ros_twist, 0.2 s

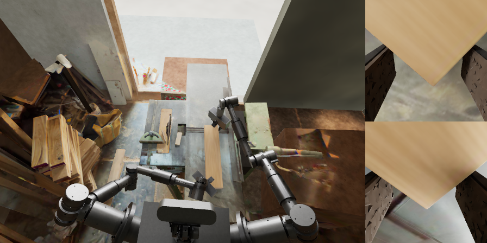R 661 -190 51, 9 -6 -99, 69 72 2, 45. L 242 -124 41, 18 -20 -96, -71 -71 2, 48. Camera -92 12 1253, 54 3 -84, 7 -100 1

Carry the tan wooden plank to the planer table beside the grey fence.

right_twist: {linear: {x: 0.000, y: 0.001, z: -0.012}, angular: {x: 0.00, y: 0.00, z: 0.00}}
right_gripper: {position: 0.041}
left_twist: {linear: {x: -0.003, y: 0.001, z: -0.013}, angular: {x: 0.00, y: 0.00, z: 0.00}}
left_gripper: {position: 0.041}
